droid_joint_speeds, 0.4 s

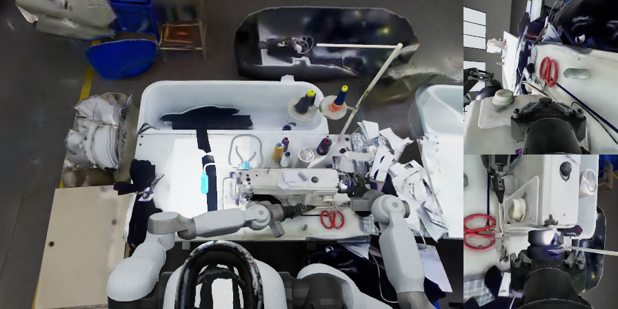R joints -99 32 50 104 -27 4 -45, 416 -483 146, 59 10 -80, 80 0 59, 76. L joints 35 -86 58 -70 49 4 9, 336 -357 52, 23 -86 -45, -20 41 -89, 0. Camera 7 -23 1416, 39 1 -92, 0 -100 -1

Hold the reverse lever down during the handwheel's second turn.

[-0.20, 0.25, 0.11, 0.02, -0.24, 0.17, 0.45, 0.30, 0.00, 0.00, 0.00, 0.00, 0.00, 0.00, 0.00, 1.00]
